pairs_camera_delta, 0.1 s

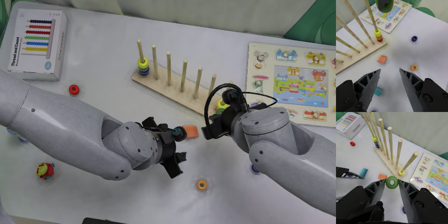R 121 4 941, -20 -18 96, 92 -37 12, 28. L 22 81 992, 44 1 90, 47 85 -24, 43. Camera 1092, 0 -28 -96

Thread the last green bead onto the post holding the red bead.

R: position x=+3 y=-15 z=-23 rotation rx=+1.1 ry=+0.8 rz=+1.9 grip=-28 | L: position x=+15 y=+27 z=+7 rotation rx=-0.5 ry=+0.4 rz=+1.0 grip=+1
